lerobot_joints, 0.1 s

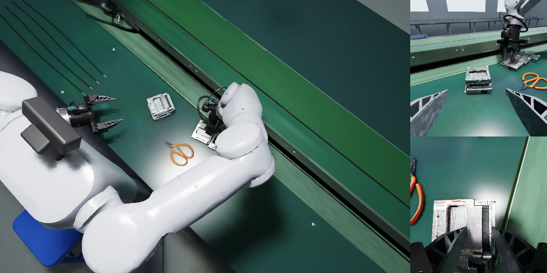R joints 1 -75 -52 -67 60 5 49, 391 -57 21, -25 26 -93, 95 27 -18, 32. L joints 54 -1 42 -127 -17 -43 52, 185 203 115, 85 -40 -34, -42 -91 0, 82. Camera 129 -281 1017, 21 20 -96, 68 -73 0
{"right_j1.pos": 0.9, "right_j2.pos": -75.0, "right_j3.pos": -52.3, "right_j4.pos": -67.3, "right_j5.pos": 60.1, "right_j6.pos": 5.1, "right_j7.pos": 48.8, "right_grip.pos": 39, "left_j1.pos": 53.8, "left_j2.pos": -0.5, "left_j3.pos": 41.8, "left_j4.pos": -126.8, "left_j5.pos": -17.3, "left_j6.pos": -42.8, "left_j7.pos": 52.5, "left_grip.pos": 99}

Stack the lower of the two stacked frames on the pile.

{"right_j1.pos": 2.1, "right_j2.pos": -74.6, "right_j3.pos": -52.1, "right_j4.pos": -68.3, "right_j5.pos": 60.3, "right_j6.pos": 5.5, "right_j7.pos": 49.2, "right_grip.pos": 0, "left_j1.pos": 53.8, "left_j2.pos": -0.5, "left_j3.pos": 41.8, "left_j4.pos": -126.8, "left_j5.pos": -17.3, "left_j6.pos": -42.8, "left_j7.pos": 52.5, "left_grip.pos": 100}
